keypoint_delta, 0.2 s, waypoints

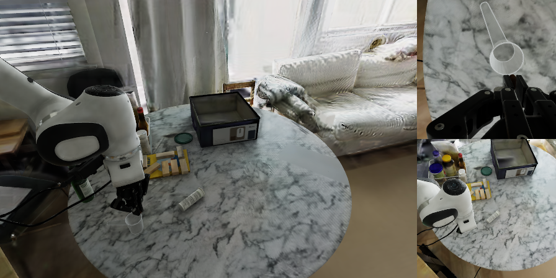R -207 510 401, -3 100 -2, 35 3 94, 11. Camera 602, -1 57 82, 100 2 0

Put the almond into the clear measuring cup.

R482500500511502515503500494
